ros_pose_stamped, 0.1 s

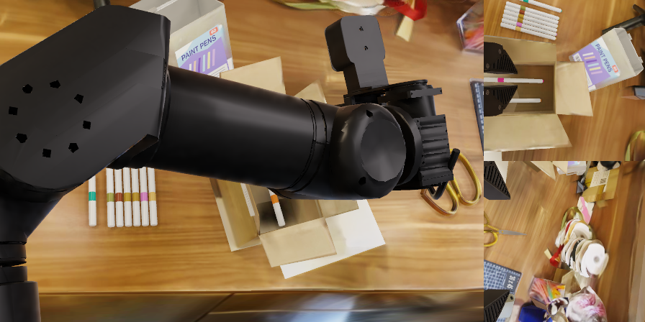R 374 -461 270, 76 27 -59, 35 -93 3, 108. L 431 -71 162, 28 20 -94, 19 -97 -15, 15. Camera 146 193 863, 34 -26 -90, -10 -96 25
right_pose: {position: {x: 0.3741, y: -0.4611, z: 0.2702}, orientation: {x: -0.876, y: -0.169, z: -0.448, w: 0.067}}
right_gripper: {position: 0.1078}
left_pose: {position: {x: 0.4307, y: -0.0711, z: 0.1615}, orientation: {x: -0.981, y: -0.084, z: -0.149, w: 0.089}}
left_gripper: {position: 0.0148}

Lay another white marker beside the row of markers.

left_pose: {position: {x: 0.4349, y: -0.0672, z: 0.1381}, orientation: {x: -0.980, y: -0.082, z: -0.149, w: 0.101}}
left_gripper: {position: 0.0140}
